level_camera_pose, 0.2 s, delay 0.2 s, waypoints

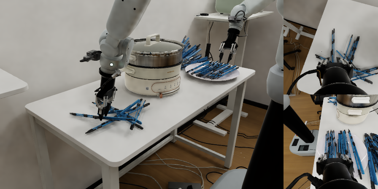R 466 402 1382, -32 84 -44, -74 8 67, 44. L -141 454 832, -17 98 8, 39 -1 92, 33. Camera 483, 0 40 92, 100 0 0
R617601596468584456426508567044 L465613458483598508539499592033

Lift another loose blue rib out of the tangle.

R617601596468584456427507568044 L464613458483598508538499592029
